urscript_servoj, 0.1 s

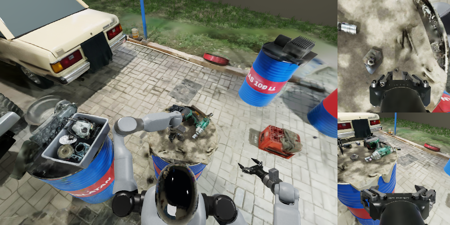R joints -142 48 111 120 54 -30 -48, 302 -479 158, 77 27 -57, 35 -94 3, 102. L joints 138 76 -87 -81 -37 27 66, 491 6 43, 0 0 -100, -86 50 0, 26. Camera -107 26 1173, 62 2 -79, 4 -100 1
servoj([-2.4807, 0.8361, 1.9355, 2.0982, 0.9362, -0.5291, -0.8366]) # right
rq_move(0) # right
servoj([2.4016, 1.3330, -1.5147, -1.4185, -0.6444, 0.4723, 1.1467]) # left
rq_move(190) # left

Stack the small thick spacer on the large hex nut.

servoj([2.4145, 1.3324, -1.5102, -1.4213, -0.6412, 0.4759, 1.1326]) # left
